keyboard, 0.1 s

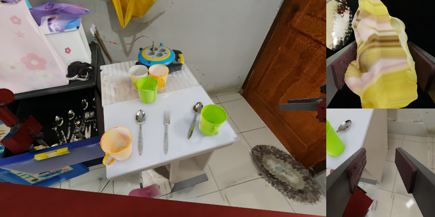R 378 346 315, -41 70 58, 87 10 49, 36. L -553 687 317, 29 92 -26, 24 -33 -91, 53. Base. Head 6 49. Camera 494, 0 75 66, 100 0 0

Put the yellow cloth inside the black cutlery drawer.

L> z21
